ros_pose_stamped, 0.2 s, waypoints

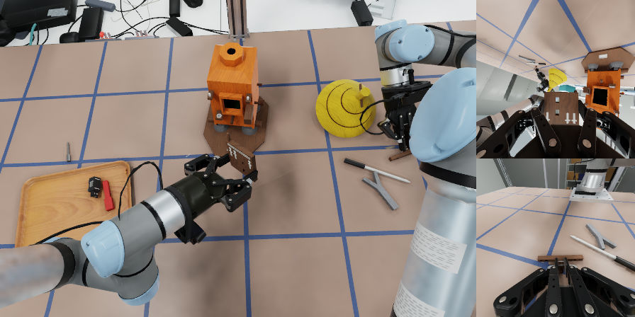R 546 -455 19, -74 -22 -64, -28 96 0, 16. L 424 -3 211, 60 -71 -37, 69 69 -22, 72. Camera 166 -19 798, 42 4 -91, -3 -100 -5
right_pose: {position: {x: 0.5459, y: -0.4547, z: 0.0186}, orientation: {x: 0.129, y: -0.895, z: 0.059, w: 0.422}}
right_gripper: {position: 0.0155}
left_pose: {position: {x: 0.4236, y: -0.0032, z: 0.2113}, orientation: {x: 0.256, y: 0.786, z: -0.296, w: 0.478}}
left_gripper: {position: 0.0720}

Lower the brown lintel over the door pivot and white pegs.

right_pose: {position: {x: 0.5460, y: -0.4546, z: 0.0298}, orientation: {x: 0.131, y: -0.897, z: 0.061, w: 0.418}}
right_gripper: {position: 0.0000}
left_pose: {position: {x: 0.4233, y: -0.0033, z: 0.2116}, orientation: {x: 0.253, y: 0.790, z: -0.299, w: 0.472}}
left_gripper: {position: 0.0319}
